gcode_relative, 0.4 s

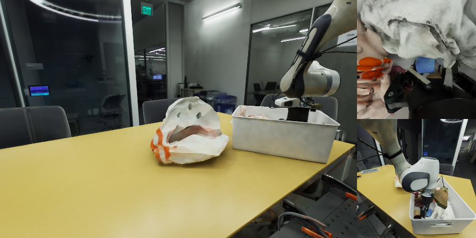R 406 -219 36, -1 0 -100, -98 -18 1, 78. Camera 2 560 341, 86 -45 -25, -46 -89 -1

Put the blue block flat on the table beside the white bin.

G91 G1 X0.6 Y0.3 Z0.2 A0.0 B0.0 C0.0 S77.7
